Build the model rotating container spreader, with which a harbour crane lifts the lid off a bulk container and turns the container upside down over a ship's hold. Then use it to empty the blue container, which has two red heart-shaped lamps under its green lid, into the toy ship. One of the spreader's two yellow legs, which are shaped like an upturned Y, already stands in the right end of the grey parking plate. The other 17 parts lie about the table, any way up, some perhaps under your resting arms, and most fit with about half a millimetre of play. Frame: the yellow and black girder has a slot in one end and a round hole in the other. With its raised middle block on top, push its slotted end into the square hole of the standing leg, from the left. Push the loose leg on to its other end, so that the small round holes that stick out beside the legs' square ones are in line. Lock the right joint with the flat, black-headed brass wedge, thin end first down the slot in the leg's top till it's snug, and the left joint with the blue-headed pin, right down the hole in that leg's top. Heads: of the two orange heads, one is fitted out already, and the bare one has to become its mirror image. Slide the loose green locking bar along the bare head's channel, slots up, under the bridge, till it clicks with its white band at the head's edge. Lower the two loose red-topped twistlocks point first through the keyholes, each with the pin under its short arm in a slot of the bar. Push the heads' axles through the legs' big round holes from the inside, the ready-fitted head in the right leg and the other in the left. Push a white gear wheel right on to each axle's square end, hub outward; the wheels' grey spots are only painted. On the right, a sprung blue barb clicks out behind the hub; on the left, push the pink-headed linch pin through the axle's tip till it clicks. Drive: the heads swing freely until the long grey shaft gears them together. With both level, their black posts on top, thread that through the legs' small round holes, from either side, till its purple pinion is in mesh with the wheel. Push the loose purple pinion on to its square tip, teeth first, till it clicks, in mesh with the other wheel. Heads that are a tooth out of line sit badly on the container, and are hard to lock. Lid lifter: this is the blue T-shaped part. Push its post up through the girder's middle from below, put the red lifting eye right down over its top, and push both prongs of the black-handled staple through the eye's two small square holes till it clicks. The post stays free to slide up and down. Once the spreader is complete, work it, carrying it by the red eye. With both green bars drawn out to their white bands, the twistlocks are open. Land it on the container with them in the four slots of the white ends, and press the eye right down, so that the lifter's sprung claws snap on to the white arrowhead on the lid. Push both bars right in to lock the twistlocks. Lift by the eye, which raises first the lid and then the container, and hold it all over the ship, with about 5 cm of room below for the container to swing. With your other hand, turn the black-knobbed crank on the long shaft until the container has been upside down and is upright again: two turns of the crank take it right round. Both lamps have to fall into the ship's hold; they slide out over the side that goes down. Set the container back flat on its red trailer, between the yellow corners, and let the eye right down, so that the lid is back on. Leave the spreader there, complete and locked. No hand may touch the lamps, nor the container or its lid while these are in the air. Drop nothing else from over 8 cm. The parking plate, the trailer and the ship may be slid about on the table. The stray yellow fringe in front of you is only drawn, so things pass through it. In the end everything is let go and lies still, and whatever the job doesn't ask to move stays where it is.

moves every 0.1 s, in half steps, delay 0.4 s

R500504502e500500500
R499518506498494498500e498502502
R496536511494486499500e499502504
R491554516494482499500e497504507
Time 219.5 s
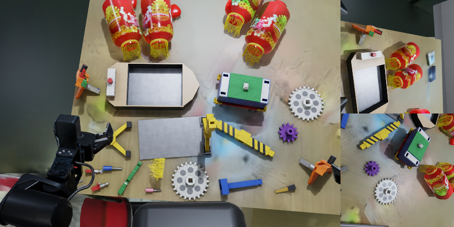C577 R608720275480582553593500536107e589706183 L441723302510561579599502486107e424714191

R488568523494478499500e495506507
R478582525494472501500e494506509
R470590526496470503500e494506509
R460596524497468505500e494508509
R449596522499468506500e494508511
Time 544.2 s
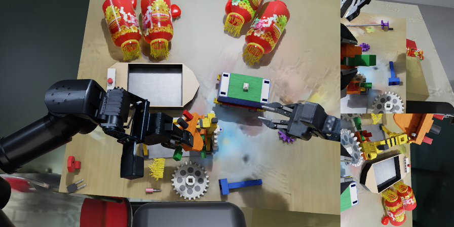C577 R557722304425556536535487593024e629663210 L505712282570569479429570494036e395683255

R481502518504492501500 L497520472499504504490e500512488
R481504516504492501500 L497518472499502504490
R483502518504494501500 L499514476496502503490
R484502513504492501500 L496516478499502504490
R484504513506490499500 L493520477500502508490
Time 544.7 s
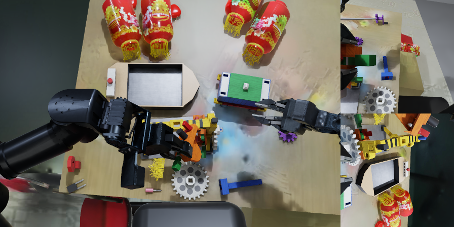C577 R554724307423555532527483595024e627669213 L504716276567571477426567493036e394684253

R482506514506490499500 L493522473498502509490
R482504514504492499500 L493522475499504506490
R482504514504492499500 L493522475500504508490
R482504512506490499500 L493522475500502508490
R482506512506490499500 L495520474497502507490
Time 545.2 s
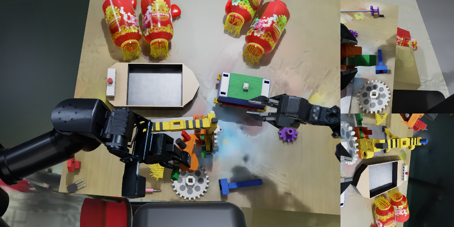C577 R550727310421555527519480596024e624677217 L503720270563574475423563494036e394686250

R486504511504494499500 L494516479497502507490
R484504511504492499500 L494518481500502508490
R483506509504490497500 L492522481502502510490
R480506512504490497500 L492526479502502510490
R480506512506490497500 L492524479502502510490
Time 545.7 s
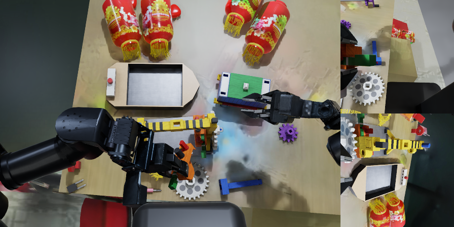C577 R546729312420556523511477597024e620682221 L502725265557577473419558495036e393686249

R480506512506490497500 L492524477502502510490
R482506512504488497500 L492524477502502512490
R486504511504492499500 L493520483500502508490
R482504514506492499500 L495520487502502508490
R480510512505488495500 L494526489505500513490
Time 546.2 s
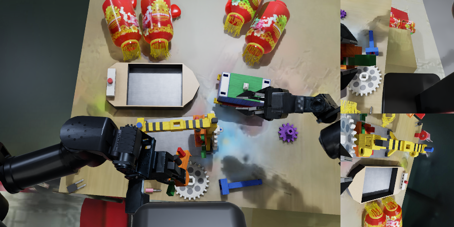C577 R543731314420558517502474597024e617686225 L500730261550582474414551498036e393688248

R476510513505486495500 L495528487505500515490
R476508515507486495500 L497526486507502513490
R478508512507488495500 L497524486506502511490
R476508513507486495500 L498526492506500511490
R474512513507484495500 L498528498509500515490
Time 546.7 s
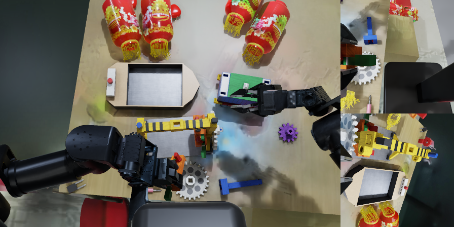C577 R539734316421560512492471595024e613689230 L497736258541588477409542499036e394689247

R472512516507484495500 L498528500509498515490
R472512516507484493500 L500528500511498514490
R482504512505490495500 L501518496506500509490
R480504512505492495500 L504516499505500507490
R480512512507488493500 L502520510510498510490
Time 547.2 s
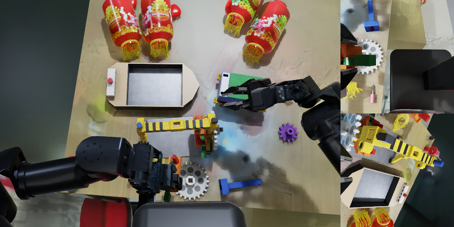C577 R535737319423563506480467592024e608692236 L496742257531594483405532502036e397692247

R472512512507484493500 L504524511512496512490
R472512514506484491500 L506524509512496512490
R480504510505490495500 L505516503507498507490
R480504510505492495500 L505514505507498507490
R480512510507488493500 L505518515512496508490
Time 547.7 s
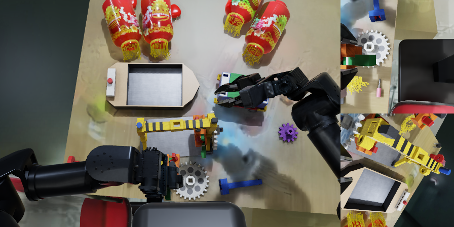C577 R530741322427568500467465588024e602694243 L496748260521598493402521502036e401695247

R472514512506484491500 L509522517514496509490
R474514513506486491500 L509522517514496509490e523504516
R480506510505490495500 L507514507507498507490e516498517
R479506508505492493500 L506512511509498506490
R478512510506490491500 L508512519511496506490
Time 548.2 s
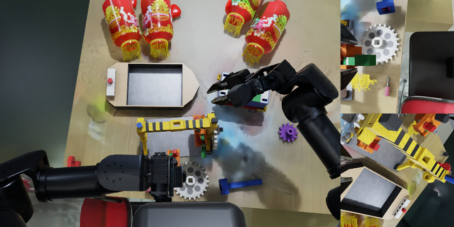C577 R526745324432573496456464582024e597694249 L497753264513599504401513500036e405698248

R471512510506486491500 L509516517511496506490
R474514511506486491500 L510516518512496508490
R478508510507490493500 L508514511509498506490e519500515
R477510508507492493500 L506510511507498503490e513494516
R475512509507490493500 L503508516507498503490
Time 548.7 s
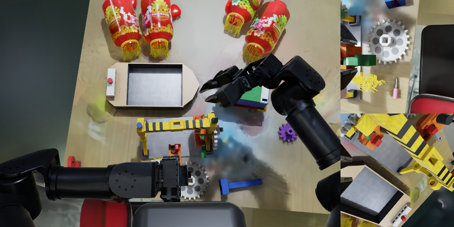C577 R521748326438578494446464576024e591694255 L499756268507599514400507497036e410699250

R471514508505488493500 L505508517509498504490
R474514511506490491500 L507508515507498505490
R474514511506490491500 L505508515507498503490
R479506506505492495500 L503504514
R479508506503494495500 L502506512e505490517
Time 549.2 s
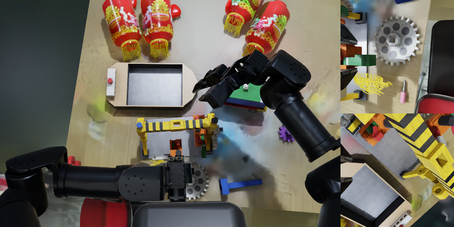C577 R517752327444583492438465570024e586693259 L500759271502598521400503495036e413699252

R479514506505494493500 L503506516e506486521
R471514508505492493500 L500506522504500501490
R471514508505490493500 L500506522
R471514508505492493500 L502506520
R479508506505494495500 L501504514
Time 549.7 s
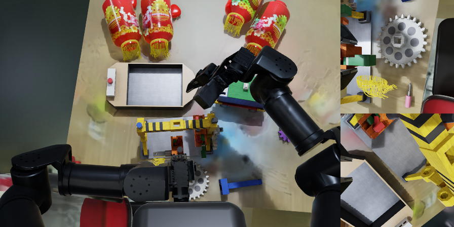C577 R512756329451587492431467564024e579692264 L501761275500597525400502494036e416699254

R478510504504494497500 L501502518
R479514506503494495500 L501506524
R474514505503494495500 L499506529e506486519
R474510505504496497500 L499504527e506486519
R478510504504496497500 L499504525
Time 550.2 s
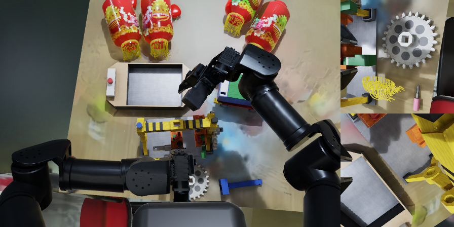C577 R506760331456590492426469559024e573691267 L501763279500597526400501493036e416698256

R486506503 L501504514
R492500502 L500502512
R496498503 L501502514
Re503488507 L499502518
R496498501e506488509 L501502516
